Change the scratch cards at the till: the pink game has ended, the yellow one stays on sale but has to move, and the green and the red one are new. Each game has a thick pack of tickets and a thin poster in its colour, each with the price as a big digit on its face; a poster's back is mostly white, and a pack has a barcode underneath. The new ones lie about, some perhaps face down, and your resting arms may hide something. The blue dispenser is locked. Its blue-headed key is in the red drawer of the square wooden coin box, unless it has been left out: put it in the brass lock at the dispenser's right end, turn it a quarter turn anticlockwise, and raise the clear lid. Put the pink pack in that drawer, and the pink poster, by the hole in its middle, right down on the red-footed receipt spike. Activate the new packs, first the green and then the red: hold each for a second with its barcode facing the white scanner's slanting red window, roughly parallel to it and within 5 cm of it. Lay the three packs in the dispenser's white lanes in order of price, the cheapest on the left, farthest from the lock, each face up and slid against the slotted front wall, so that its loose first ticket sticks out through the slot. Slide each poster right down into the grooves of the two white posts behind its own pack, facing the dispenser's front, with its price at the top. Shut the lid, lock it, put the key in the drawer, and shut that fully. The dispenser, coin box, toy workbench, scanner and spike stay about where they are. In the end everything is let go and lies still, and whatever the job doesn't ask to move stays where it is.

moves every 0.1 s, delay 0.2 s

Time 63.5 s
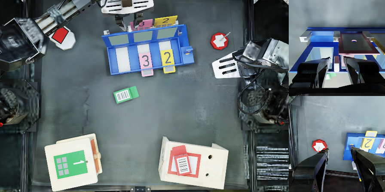C587 R566663280499600502402500482039 L495678316502598480401499487025

R472507478496511503500 L495477495509504499500
R472506478496512503500 L491483492508507498500
R470506477496513503500 L486488490507510497500
R469506476496513504500 L485489490506511497500
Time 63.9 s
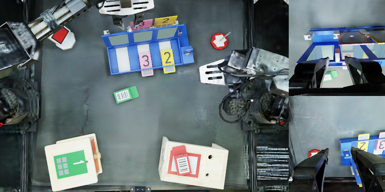C587 R557665273497600498400497498039 L494671314503599490400502494029

R468507475495513504500 L483490489505512496500
R467507474495514504500 L482492488505514496500
R469506476495514503500 L483493488505514496500
R468506474495514504500 L483493488505513497500
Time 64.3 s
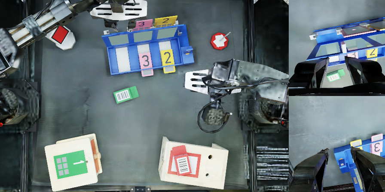C587 R547668266493600495401494514039 L489667311507600495401507509029

R467506474495515504500 L483494487506514497500
R468505475496514504500 L483495488505513497500
R468505475496513504500 L484495487505514496500
R467505474495514504500 L483496488505514496500
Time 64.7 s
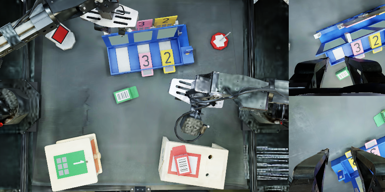C587 R536672257488599491407492535039 L483664306512599500405511528029

R468504475495514505500 L483496488505513497500
R468504475495514505500 L483496488505513497500
R466504474495515505500 L483497487505515497500
R468503475495514504500 L484497488504514497500
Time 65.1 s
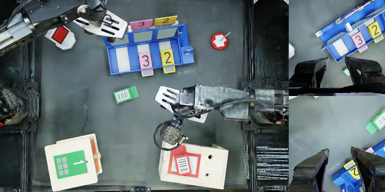C587 R526674250484598489414491549039 L479661302517599503411514543029

R467503474495514505500 L484497488504514497500
R466503473495514505500 L483498487504514497500
R468502475496513505500 L484499487504513497500
R467502474496514505500 L485499487504513497500
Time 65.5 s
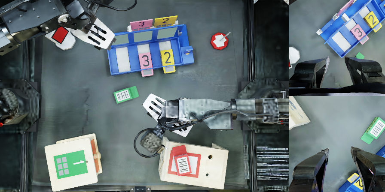C587 R515678241478597488425492565039 L473658299522597506421515560029

R466502473495515505500 L484499487504514497500
R467501475495514505500 L485499487504513497500
R467500475496513506500 L485500487504513497500
R466499475496514506500 L484500487504514497500
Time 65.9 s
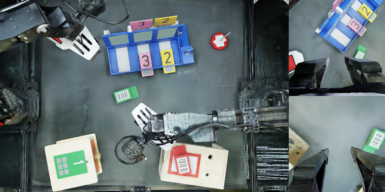C587 R505681233473596487438493579039 L468655294529595508433514573029

R467499475496513506500 L485501488504514498500
R467499474495514506500 L485501488504514498500
R465498474495515506500 L485501487503514498500
R467498476496514506500 L486501487503513497500
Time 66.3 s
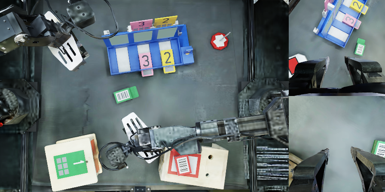C587 R494684225468594489454495589039 L463652290535593508448512585029

R467497474496513506500 L485501487503514497500
R466497473495513506500 L484501487503514497500
R470494476496512506500 L486502490503512498500
R476492482497509505500 L484502490503512498500
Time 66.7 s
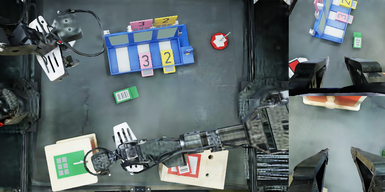C587 R483688217463592491471498596039 L457649285542591507466508594029

R482491486498507505500 L484502489503513498500
R486489490498505504500 L486503491502511499500
R491487493498502504500 L488505492501509500500
R495487496499500504500 L490506493501508500500
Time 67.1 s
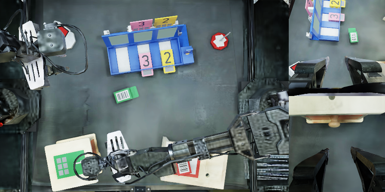C587 R477690212460591493481500598039 L452646281547588505483503598029

R496486497499500504500 L492506495500507500500
R496486497499500503500 L493508496500506501500
R497487497499500503500 L495508497499504501500
R497486497499500503500 L497509498498502502500
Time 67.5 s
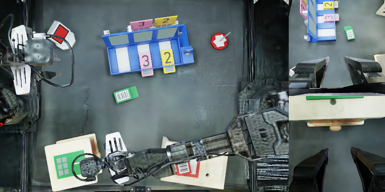C587 R477690212460591493482500598039 L449644278550586503495499600029

R498487497499500503500 L497509499498502502500
R498488497 L496509499499503502500
R498488498 L496509498499504501500
R498490499 L498509499498502501500
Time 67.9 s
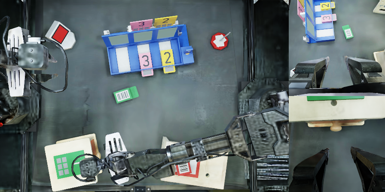C587 R476689211459591492482500598039 L447643277551586502499498600029

R500494500 L499510501498500502500
R500498500 L501511501498499503500
L501511501497499503500
L501511501497499503500
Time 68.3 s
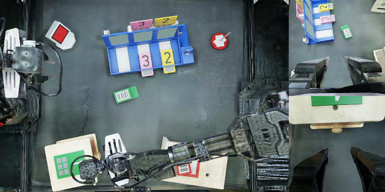C587 R476686211457590492482500598039 L446643276553585502501497600029

L502511501497499503500
L502509502498499503500
L501505501
L500503501
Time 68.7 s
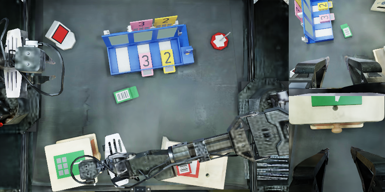C587 R476686211457590492482500598039 L446645276551586501501498600029

hold
hold
hold
hold
